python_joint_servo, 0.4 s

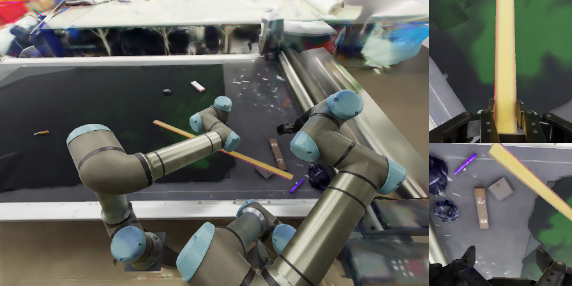R joints 45 -128 111 -95 -69 -42, 374 -356 423, 48 2 -88, -2 100 1, 88. L joints 40 -74 91 -104 -84 76, 492 -36 194, 5 12 -99, 81 -59 -3, 33. Camera -109 -38 974, 62 1 -78, -1 -100 -2
right.servo_j([0.783, -2.226, 1.940, -1.651, -1.210, -0.726])
right.gripper.move(0.088)
left.servo_j([0.697, -1.283, 1.583, -1.811, -1.467, 1.328])
left.gripper.move(0.033)

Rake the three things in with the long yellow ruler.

left.servo_j([0.879, -1.110, 1.344, -1.868, -1.508, 1.770])
left.gripper.move(0.000)
